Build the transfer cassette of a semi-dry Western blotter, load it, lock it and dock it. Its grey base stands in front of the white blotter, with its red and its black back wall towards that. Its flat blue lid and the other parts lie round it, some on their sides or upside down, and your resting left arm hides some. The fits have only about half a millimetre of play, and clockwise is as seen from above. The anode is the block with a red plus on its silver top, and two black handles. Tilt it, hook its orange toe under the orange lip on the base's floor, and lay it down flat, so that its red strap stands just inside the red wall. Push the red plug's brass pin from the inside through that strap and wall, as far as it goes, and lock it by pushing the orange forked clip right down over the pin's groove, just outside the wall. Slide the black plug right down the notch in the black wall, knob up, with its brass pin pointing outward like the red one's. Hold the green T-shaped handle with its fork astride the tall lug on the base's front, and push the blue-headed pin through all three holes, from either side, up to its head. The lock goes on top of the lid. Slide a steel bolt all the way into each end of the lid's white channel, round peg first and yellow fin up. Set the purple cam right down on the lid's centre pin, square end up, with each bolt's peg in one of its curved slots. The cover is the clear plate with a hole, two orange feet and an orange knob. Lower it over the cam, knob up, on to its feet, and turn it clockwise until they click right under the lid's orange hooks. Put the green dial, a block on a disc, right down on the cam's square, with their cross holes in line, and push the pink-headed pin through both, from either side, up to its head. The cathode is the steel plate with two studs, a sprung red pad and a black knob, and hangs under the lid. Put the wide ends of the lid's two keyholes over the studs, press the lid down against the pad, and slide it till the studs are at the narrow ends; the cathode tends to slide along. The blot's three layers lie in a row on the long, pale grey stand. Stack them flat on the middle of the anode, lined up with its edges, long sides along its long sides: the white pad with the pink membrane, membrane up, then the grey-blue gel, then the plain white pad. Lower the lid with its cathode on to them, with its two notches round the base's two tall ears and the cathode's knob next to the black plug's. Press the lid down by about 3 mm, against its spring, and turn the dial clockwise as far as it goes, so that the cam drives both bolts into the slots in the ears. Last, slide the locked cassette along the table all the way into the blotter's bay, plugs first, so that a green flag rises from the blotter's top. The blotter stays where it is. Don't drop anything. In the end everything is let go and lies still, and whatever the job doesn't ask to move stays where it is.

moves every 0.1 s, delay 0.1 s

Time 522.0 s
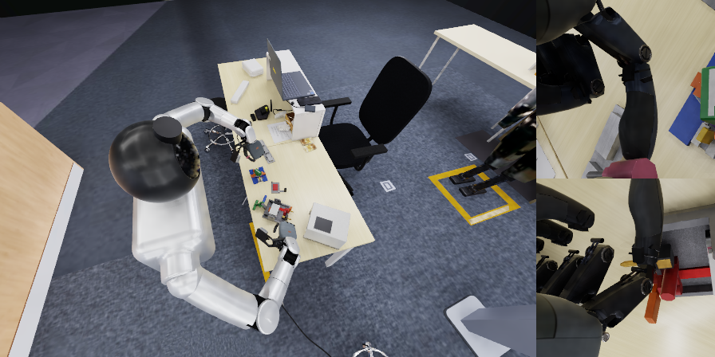C556 R508755333466594501505500600038e493706252 L470738444464587533433452556010e415679476

hold
L500505496499500498496
L500509492499500495496
L500511491499501494496
L500512491499501494496
L500512491499500495496
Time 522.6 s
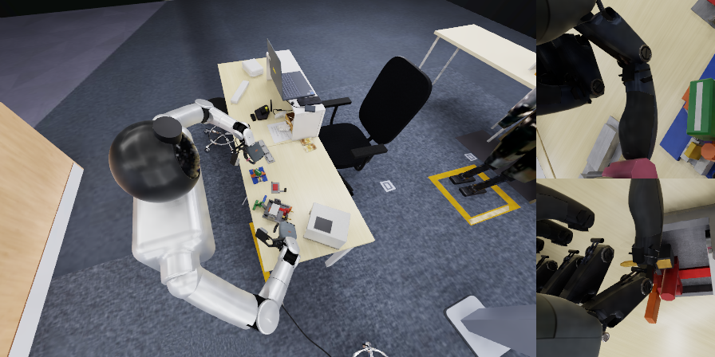C556 R508755333466594501505500600038e493706252 L470741441471590532430457557010e413682476

L499510492499500495496
L500510492499501495496
L500511492499501495496
L500512491499500494496e492513495
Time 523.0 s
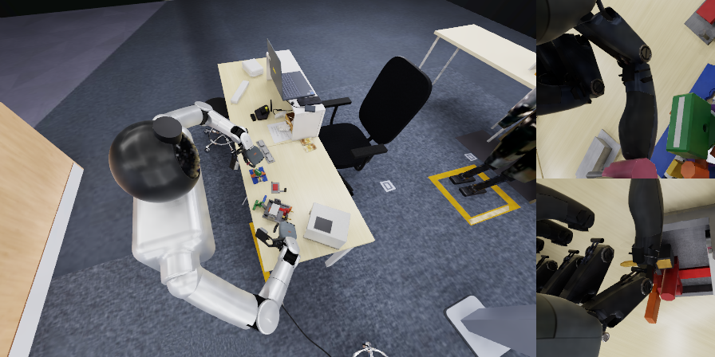C556 R508755333466594501505500600038e493706252 L470746437478593531427464558010e411685475

L498512490498501495496e491513495
L498512490498501495496
L500510492499500495496
L500510492499500495496
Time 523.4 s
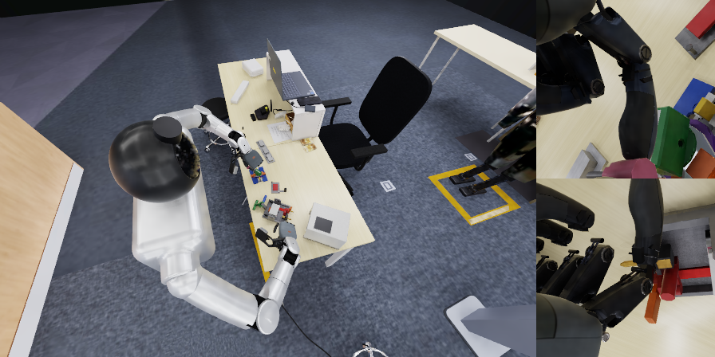C556 R508755333466594501505500600038e493706252 L470750433486595529425471560010e408689473

L500511491499501495496
L499512490499501495496
L499513491499501494496
L498513491499500495496
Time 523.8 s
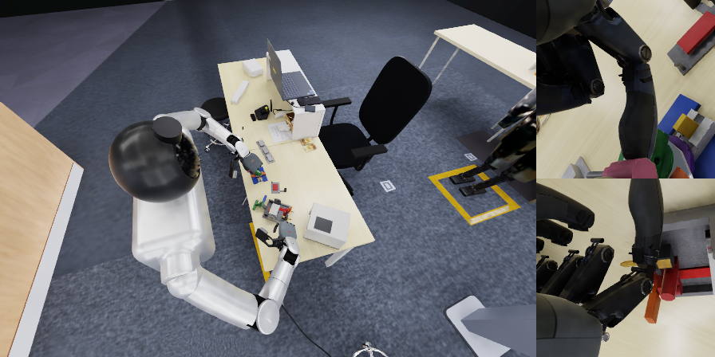C556 R508755333466594501505500600038e493706252 L471754429495596528424479561010e407692471

L498512492499500496496
L499511493499501496496
L499511494500500496496
L499510494500500496496
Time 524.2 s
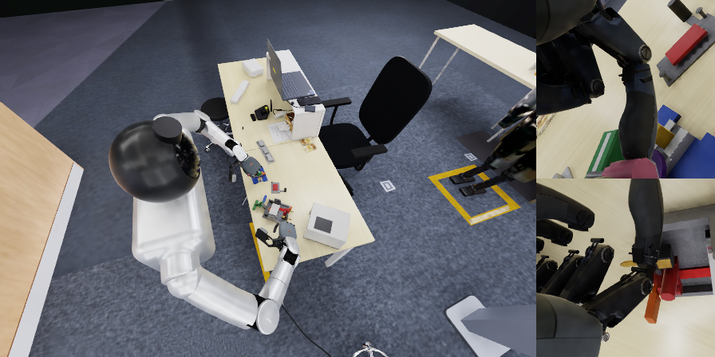C556 R508755333466594501505500600038e493706252 L471758426502596527423485562010e405695470

L499509494499501497496
L499508495499500497496e494509493
L499508496500500497496e493509493
L499507495499500498496
